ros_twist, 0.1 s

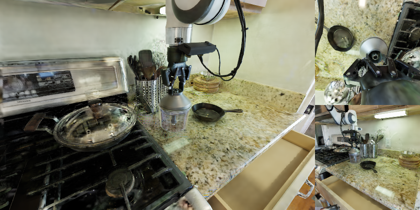R 593 209 169, -2 -1 -100, -17 98 -1, 56. Camera 202 502 355, 78 -42 -46, -47 -88 -1

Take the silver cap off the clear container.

twist: {linear: {x: -0.046, y: -0.026, z: 0.093}, angular: {x: 0.02, y: -0.04, z: -0.08}}
gripper: {position: 0.016}
